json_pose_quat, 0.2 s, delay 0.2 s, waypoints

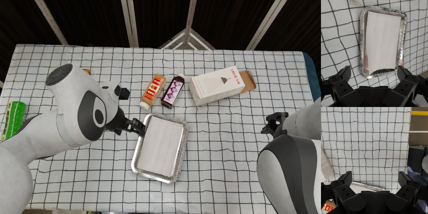R 334 -298 309, 0 -1 -100, -100 -1 0, 85. L 407 79 162, -15 -37 -92, -16 -90 40, 85. Camera 225 -17 872, 36 0 -93, 2 -100 1
{"right": {"position": [0.334, -0.298, 0.309], "rotation": [0.005, 0.710, -0.704, 0.004], "gripper": 0.085}, "left": {"position": [0.407, 0.079, 0.162], "rotation": [0.198, 0.974, -0.094, -0.059], "gripper": 0.085}}

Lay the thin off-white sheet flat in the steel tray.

{"right": {"position": [0.335, -0.298, 0.309]}, "left": {"position": [0.399, 0.086, 0.165], "rotation": [0.186, 0.976, -0.086, -0.075]}}
